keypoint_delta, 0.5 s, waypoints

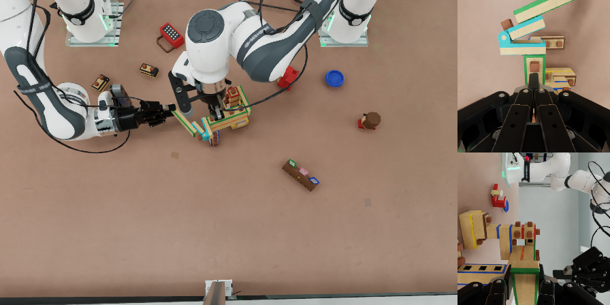R -163 872 433, 98 1 21, 1 -100 0, 32. L -32 808 397, 1 100 0, -35 1 94, 1. Camera 1050, 1 95 32, 100 -2 0

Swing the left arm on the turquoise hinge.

R496501495500467505499530505 L500500500502500496499500504
